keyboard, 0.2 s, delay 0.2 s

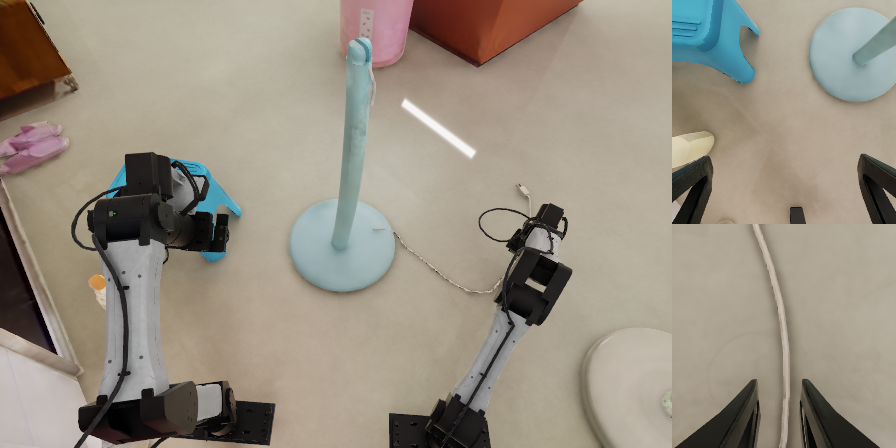R 574 1009 585, 27 90 33, 75 2 -66, 28. L -254 622 397, 5 88 47, 100 -1 -7, 98. Camera 1056, 1 83 56, 100 -1 0

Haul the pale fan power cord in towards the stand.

R> f4 s1
